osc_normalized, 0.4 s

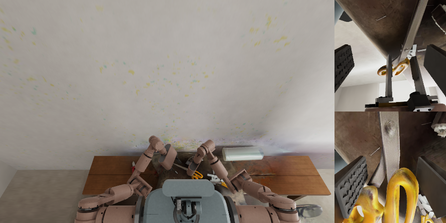R 373 -96 168, 1 11 -99, 83 -56 -5, 52. L 384 8 223, -20 -49 -85, 93 -38 0, 77. Camera -114 49 1408, 66 2 -75, 0 -100 -3

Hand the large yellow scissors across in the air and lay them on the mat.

[-0.039, 0.187, 0.101, -0.025, -0.049, 0.128, -0.13, 0.000, 0.000, 0.000, 0.000, 0.000, 0.000, -0.88]
